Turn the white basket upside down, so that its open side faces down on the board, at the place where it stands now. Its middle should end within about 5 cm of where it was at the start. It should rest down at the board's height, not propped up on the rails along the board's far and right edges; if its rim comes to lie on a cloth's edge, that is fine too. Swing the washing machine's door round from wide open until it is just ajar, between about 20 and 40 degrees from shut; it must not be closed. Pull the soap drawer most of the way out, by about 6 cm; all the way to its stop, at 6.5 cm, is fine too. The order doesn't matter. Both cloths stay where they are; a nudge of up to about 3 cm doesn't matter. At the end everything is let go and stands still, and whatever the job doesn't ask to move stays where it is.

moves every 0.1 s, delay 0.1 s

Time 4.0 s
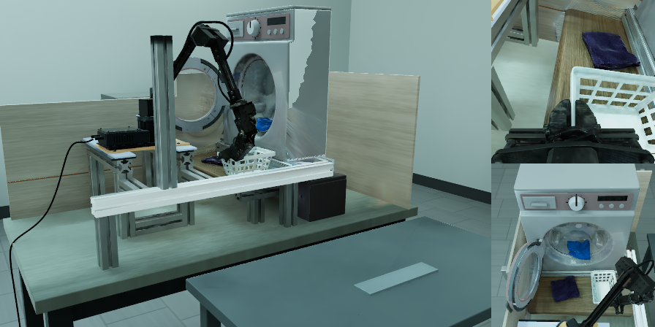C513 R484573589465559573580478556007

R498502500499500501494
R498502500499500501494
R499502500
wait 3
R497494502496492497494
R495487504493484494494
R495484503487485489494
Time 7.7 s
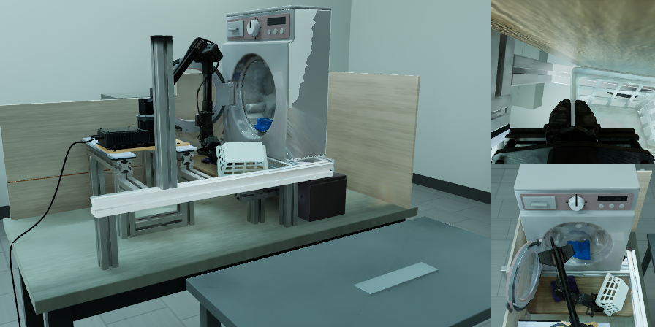C513 R478577587530522407593514533007

R501501504497500498494
R501500504
R502500504
R502499504
R502500503
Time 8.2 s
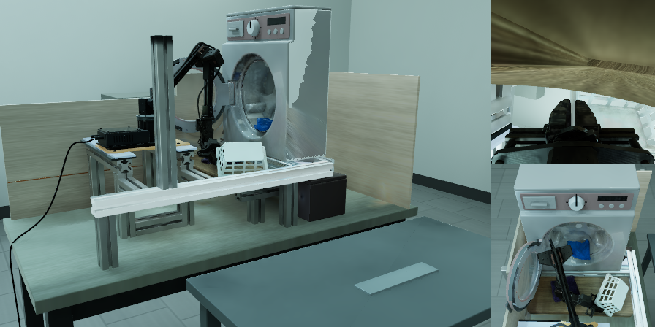C513 R478577587530517406594515532007

R502500503
R501499502
hold
hold
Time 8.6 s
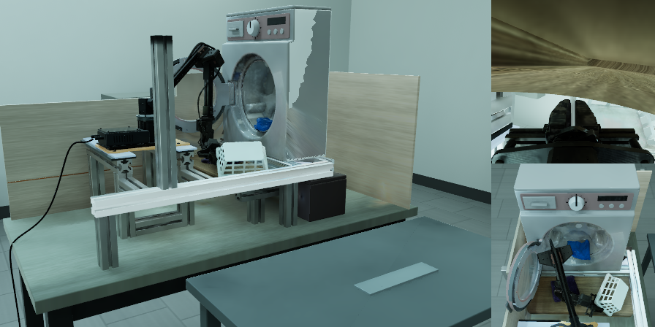C513 R478577587529516406594514532007

hold
hold
R501500501500500500520
R500500500500500500520
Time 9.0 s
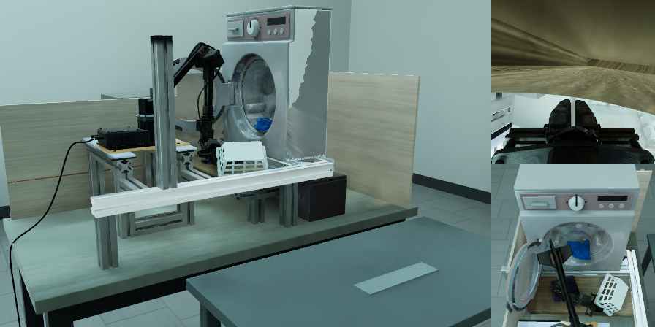C513 R478578587530516406594514532009

R500500500500500500515
hold
hold
hold
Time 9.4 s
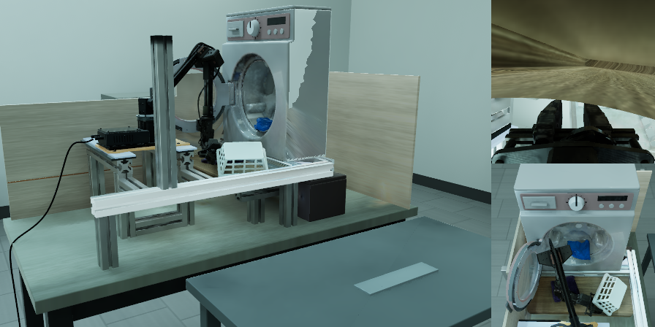C513 R479578588530517406594513532025

hold
R498504507510499502500
R497510516519497502500
R497511521524496502500
R497510521524496503500
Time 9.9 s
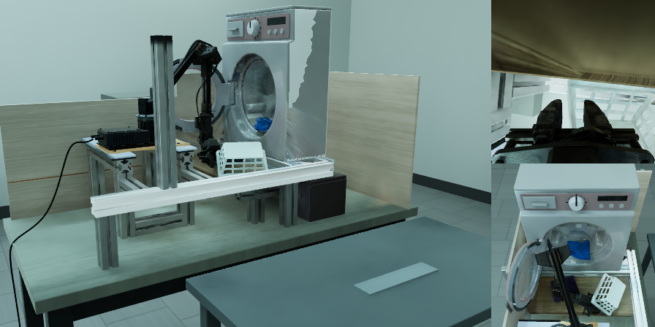C513 R478581592532533411593510537025

R496509520523496504500
R496509520523496505500
R497508521522496506500
R497506520520496506500
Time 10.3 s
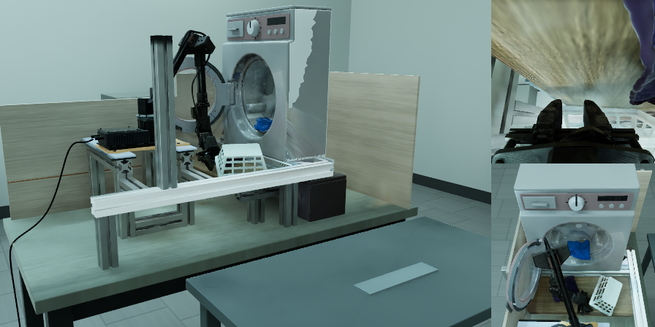C513 R476586600532562428591503542025

R497504519519496507500
R497504520519497508500
R498498520519500508500
R498491517518502507500
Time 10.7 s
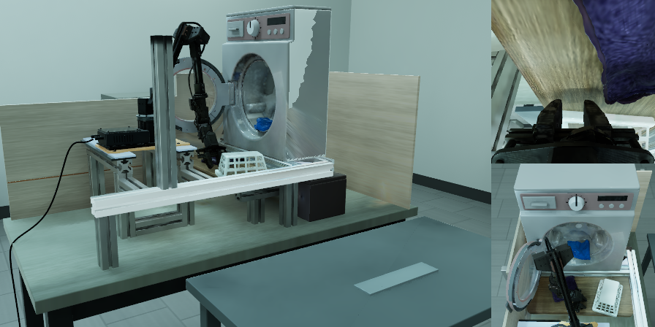C513 R475586609529581448588500548025

R498476511520507507500
R499461506520510508500
R502472502513507503500
R504489499505504499500
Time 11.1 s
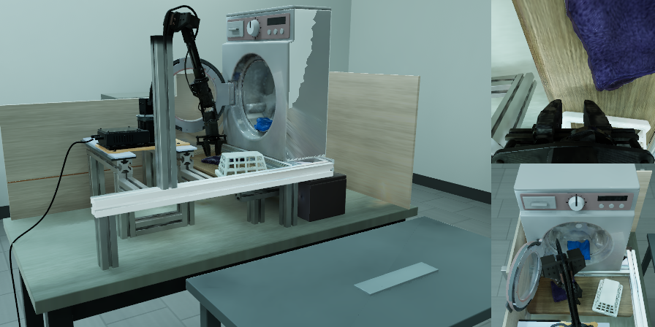C513 R473577615514594469590500543025

R500499497
R499500497
R499500497
R500500497
R500500498
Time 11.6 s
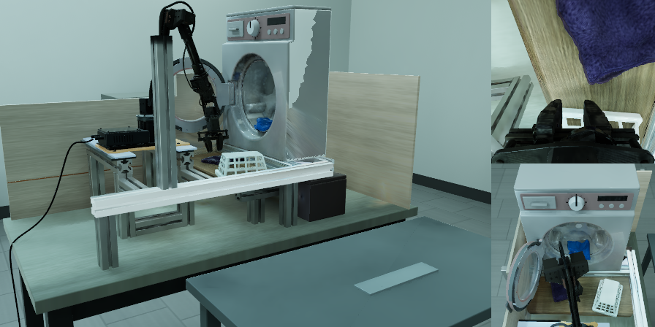C513 R474575615515595472591498541025

hold
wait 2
R498480503503480505500
R497460507506461509500
R498449510509456508500
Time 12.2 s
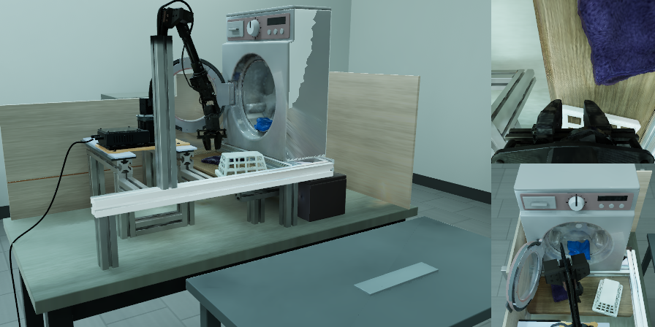C513 R472571614512596475581505559025

R498449511509455508500
R497448512508455507500
R497446514507455506500
R494443517506454503500
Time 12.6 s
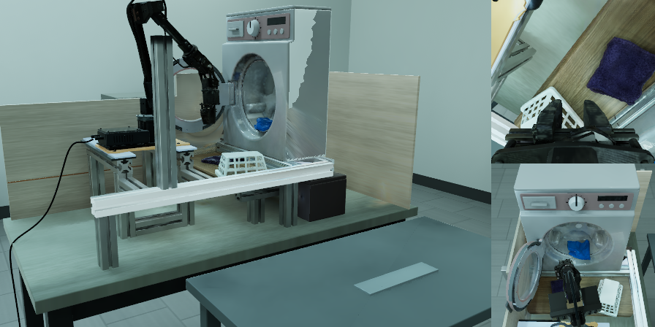C513 R469551616507599491524507597025

R492442519505453501500
R487440522504452498500
R483439526503451496500
R479438528502451494500
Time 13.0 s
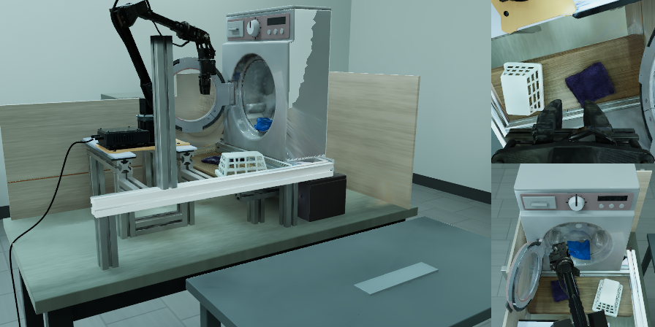C513 R467528620505600499459503591025

R479440528502453492500
R477442532500451490500
R476444536500451489500
R476460547498455490500
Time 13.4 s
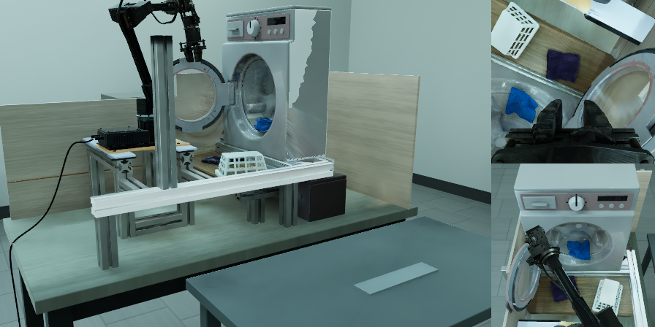C513 R459504632512599508411508545025

R477477555495460489500
R478494560492465488500
R479503562492470488500
R483518551494477490500
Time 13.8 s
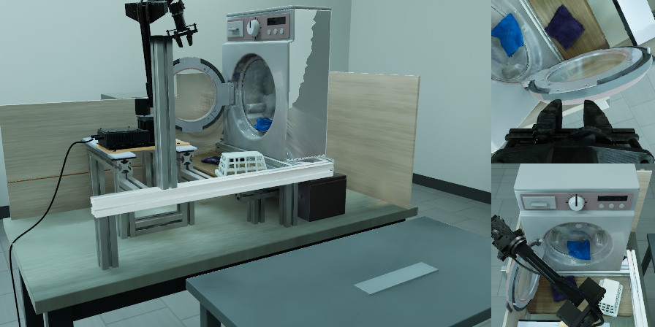C513 R452496656524596510404525488025

R485529541495481492500
R492537518498488495500
R497543499500495497500
R502529479500497497500
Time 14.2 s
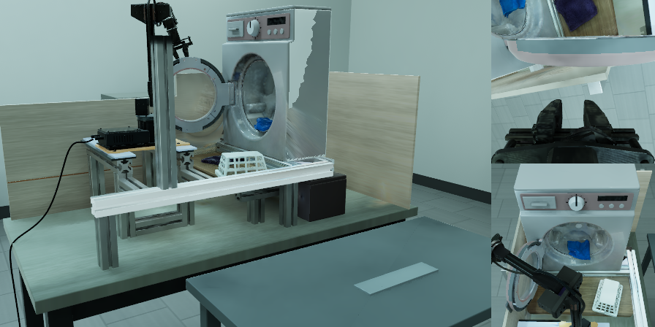C513 R448508665529595509409530472025

R504510470501495497500
R506498466503494496500
R509498465503493496500
R514498460503492495500
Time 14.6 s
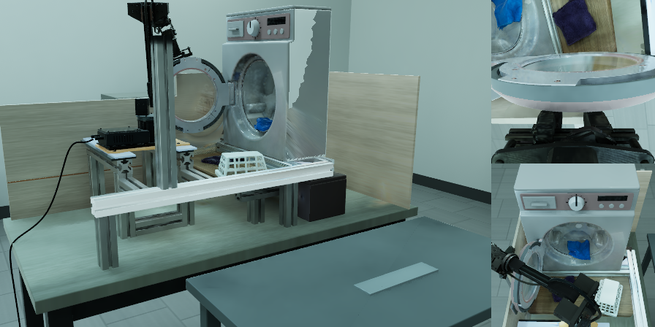C513 R450514654531595511412533466025

R518497459504490494500
R526498459504491493500
R531498462505492494500
R535497466505493494500
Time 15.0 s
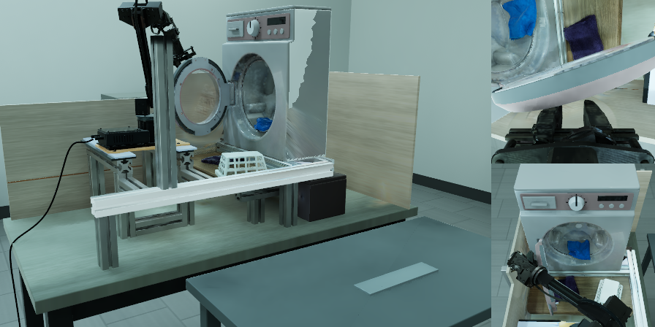C513 R458514638534592519421539453025

R537497468505494494500
R536497475505496495500
R536498480504497495500
R530498486503498496500
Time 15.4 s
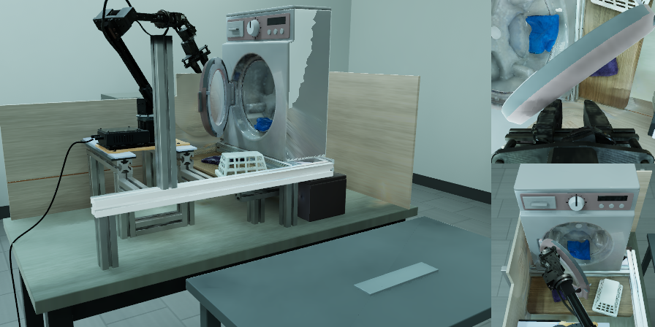C513 R471513628536589528430546446025

R525497489503500497500
R514498496502500498500
R507498498501502498500
R502498501
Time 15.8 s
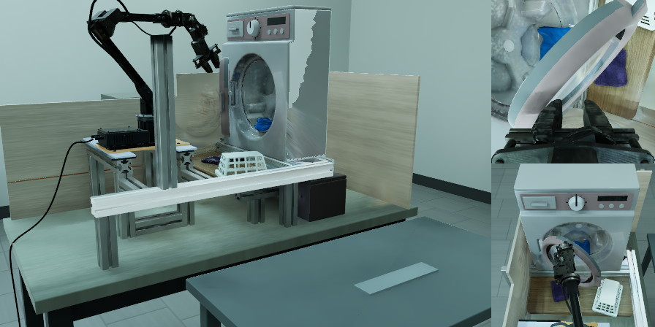C513 R479512625538587532432549446025

R502498501
R502498502
R502498502
R502498501
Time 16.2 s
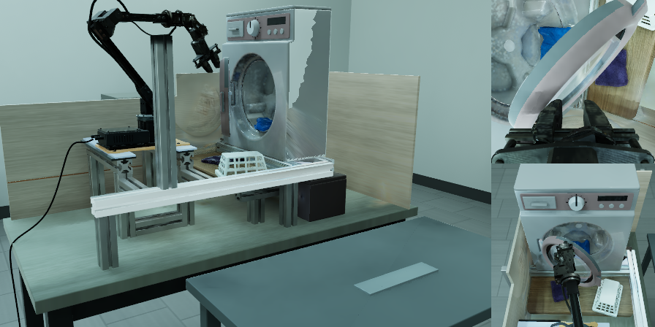C513 R479512625538587532432550446025

hold
hold
hold
hold
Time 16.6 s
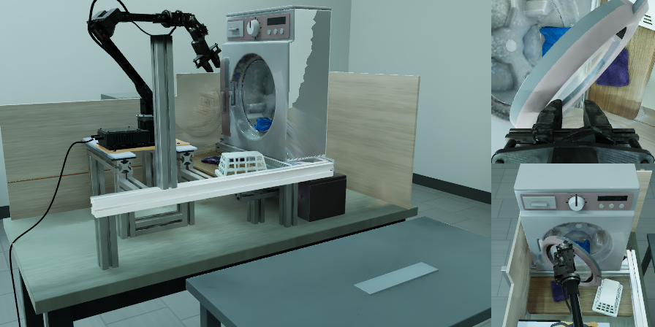C513 R479512625539586533432551447025

R490489503503499496500
R480477506506499491500
R486471515510499485500
R496469523513498480500
R506467530516499476509
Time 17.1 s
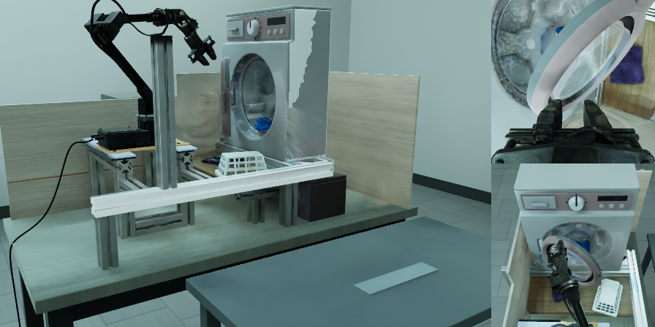C513 R476504628553576538439565455025

R508466532517499475509
R510467534517500474505
R511468535517500474500
R512474534514500477500
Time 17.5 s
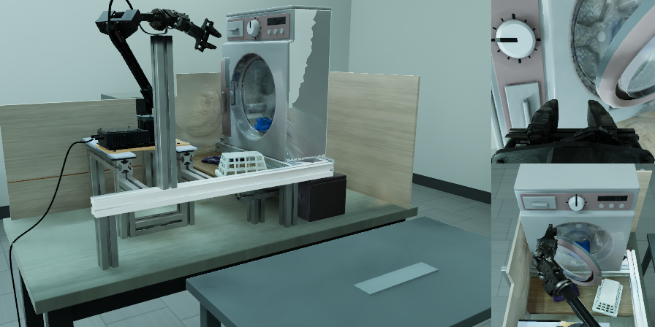C513 R481488639577537551469593479033

R513477532512500479500
R518484533509500484500
R522490534506500489500
R516497520502501495500
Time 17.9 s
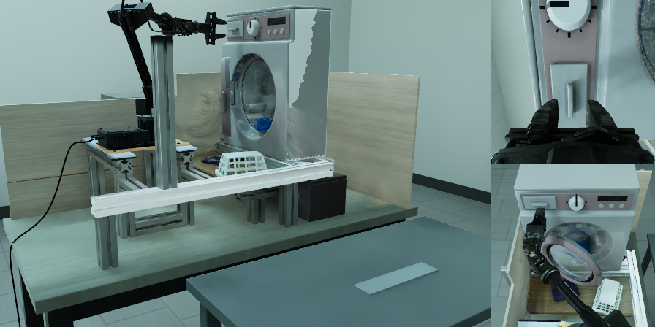C513 R486479652583504556496600498033

R508501505
hold
R501498499
R501498499
R501498499
R501498499
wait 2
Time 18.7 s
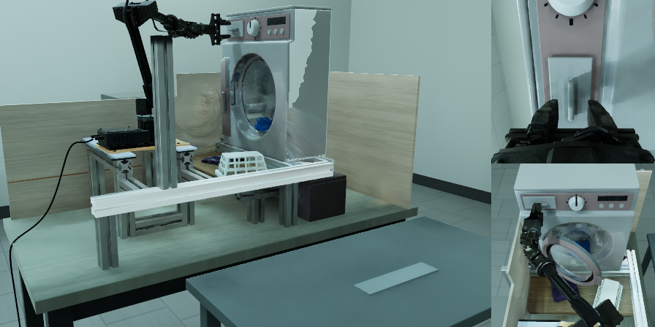C513 R488479656583502556499600498033

hold
R505500502
R510498505
R513498507
R513501508
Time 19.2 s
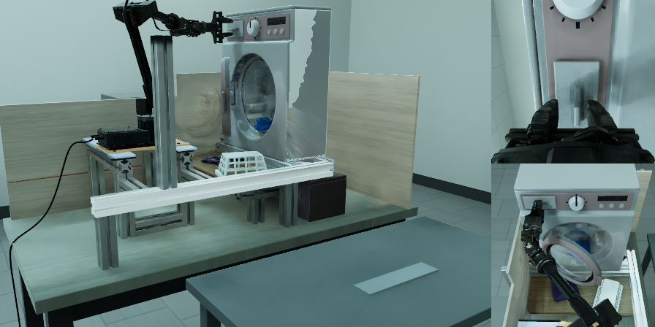C513 R491477657583501555499600499033

R507501505500500501467
R503502503500500501467
R503500502499500500479
R504498501501500500494
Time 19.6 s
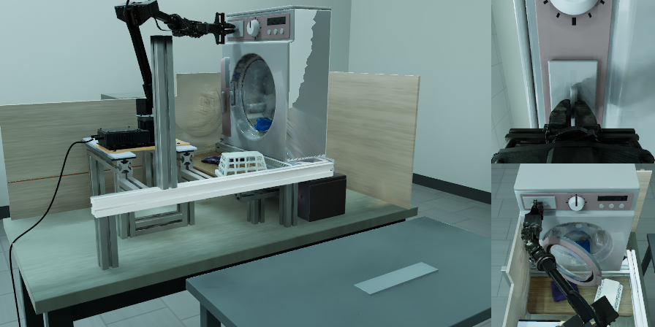C513 R492478658583502556499600498007

R504499501501500500494
R503498502500500500494
R499498499
R494499496
R488498492
R482500489
R480500486
R482500487
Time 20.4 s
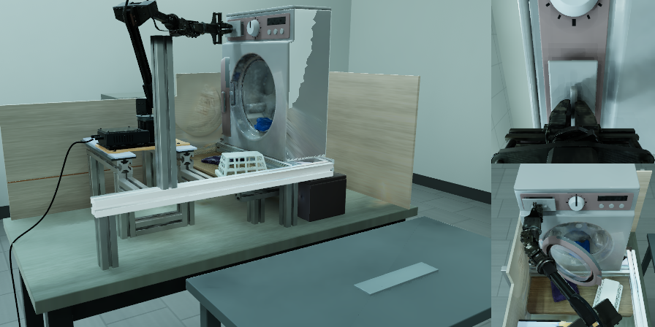C513 R488478656583503556498600498007

R486501489
R491500492
R492500493
R492500493
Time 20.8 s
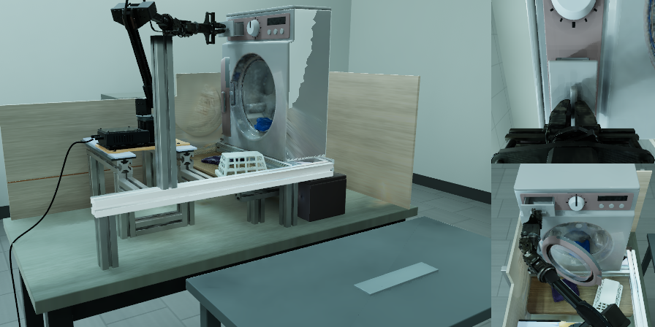C513 R483478653583503556498600498007

R492500493
R493500494
R493500493
R492500493
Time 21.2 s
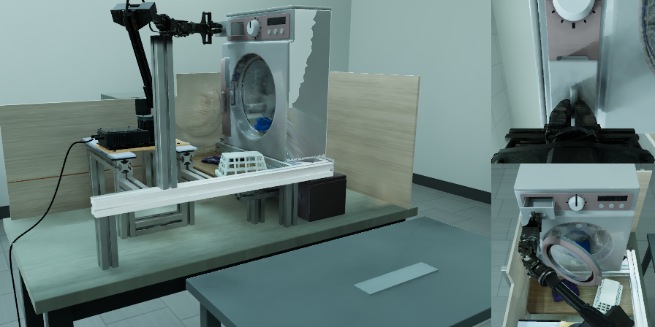C513 R481478651583503556498600498007

R494500494
R497500496
R498500497
R499500497
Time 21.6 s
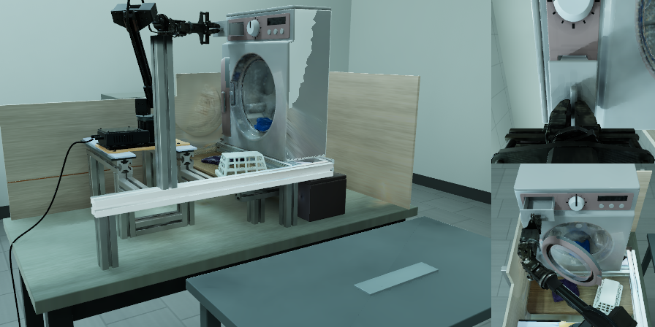C513 R480478650583503556498600498007

R499501498
R499501498
R499500498
hold
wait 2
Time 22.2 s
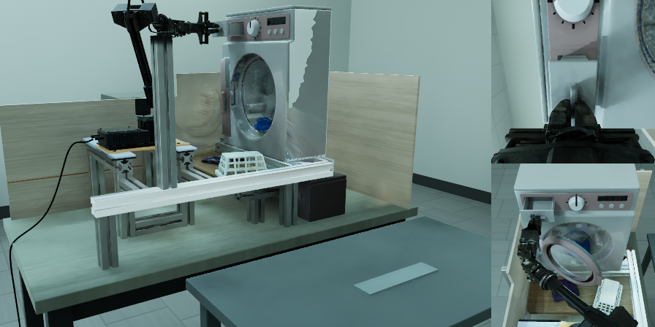C513 R479478650583503556498600498007

hold
R501500499500501500514
R501500499500501500514
R500500500501500500511
R499502502
R500501502
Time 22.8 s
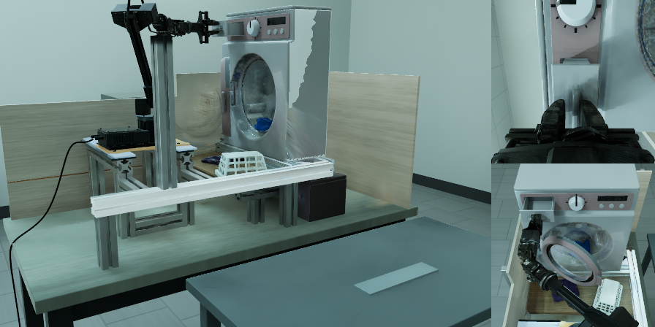C513 R479478649584502554499600498019

hold
hold
R494501497500494500537
R490501493500490500537
R489500491500490500524
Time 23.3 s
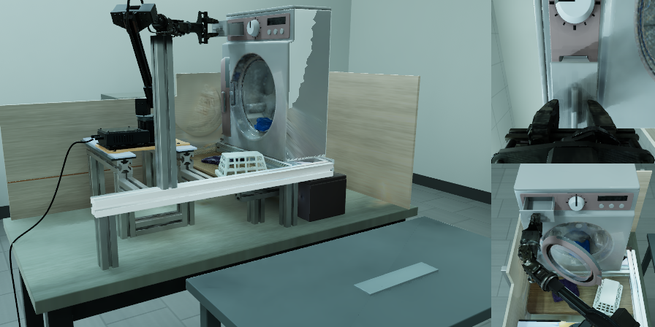C513 R478478649581502558499600498041

R494500494500495500506
R495500495500496500500
R494501495499495500500
R494500494500494500500
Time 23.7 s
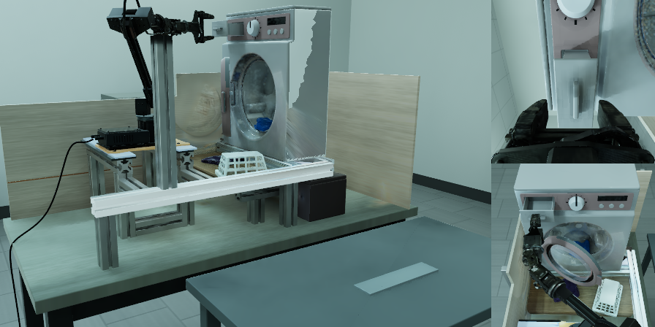C513 R475478647576502565499600498055

R494500494500495500500
R495501494500495500500
R495501495500495500500
R498501497
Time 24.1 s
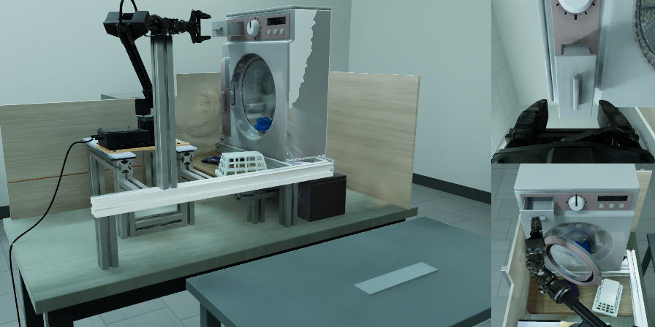C513 R473478645571502571499600499055

hold
hold
hold
hold
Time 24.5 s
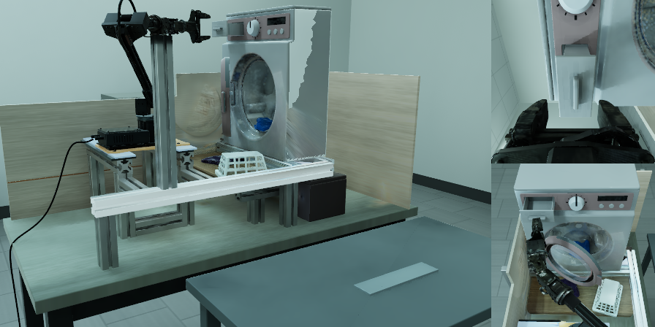C513 R472478644570502571499600499055

hold
hold
hold
hold
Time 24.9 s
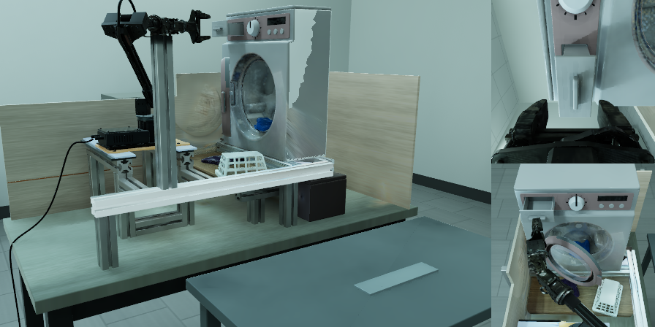C513 R472478644570502571499600498055

hold
hold
hold
hold
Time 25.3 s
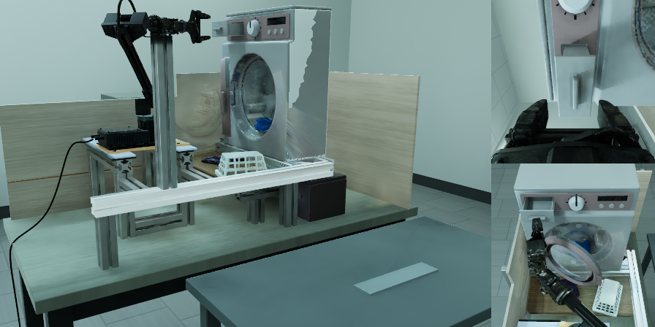C513 R472478644570502571499600498055

hold
hold
hold
hold
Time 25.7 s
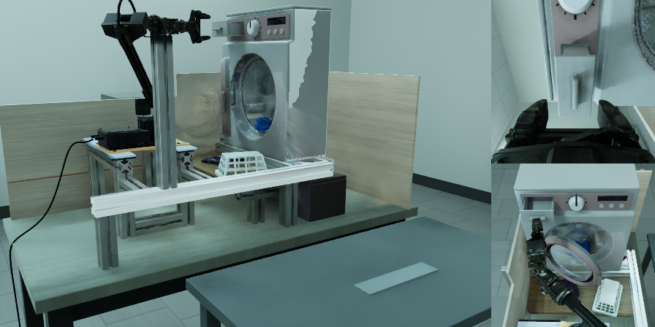C513 R472478644570502571499600498055

done
